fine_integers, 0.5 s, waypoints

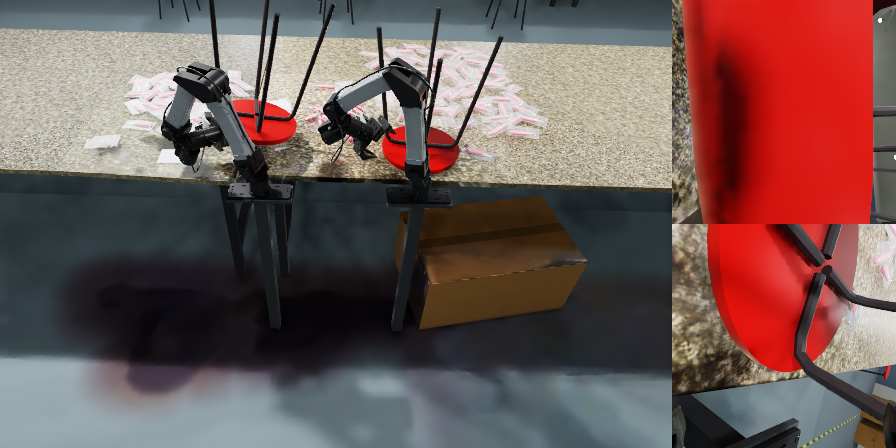R 144 -141 123, 35 -69 -63, 25 -58 77, 97. L 201 351 128, 70 -69 -19, 8 -19 98, 25. Camera -1225 3 1098, 71 0 -70, 2 -100 2
14444,-14133,12285,22201,4841,2708,9749,20144,35132,12814,16914,6292,6311,2478

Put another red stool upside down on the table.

12126,-12214,10414,23933,4328,1256,9795,21971,27680,12471,17267,3883,3114,0
